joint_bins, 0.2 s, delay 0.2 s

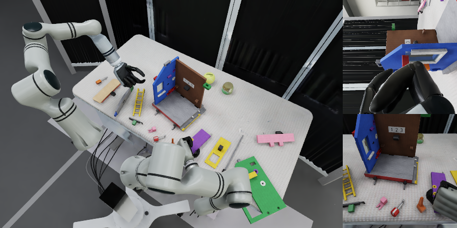R joints 27 -97 -17 -73 -107 76 -89, 297 -166 20, 67 -11 -73, 18 98 1, 58, tips -20 88 121, -33 136 136, -29 87 77, -41 86 60, -60 81 54. L joints -37 -66 -58 -76 -124 65 79, 386 176 196, 56 -83 0, 2 1 -100, 25, tips 16 95 111, 41 115 137, 36 84 80, 48 85 63, 64 81 53. Camera -136 -338 976, 46 31 -83, 57 -82 0

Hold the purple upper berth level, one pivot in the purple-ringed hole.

142 151 136 78 153 103 118 30 128 128 128 128 128 128 128 128 128 128 128 128 128 128 128 138 130 132 99 153 97 127 74 128 128 128 128 128 128 128 128 128 128 128 128 128 128 128
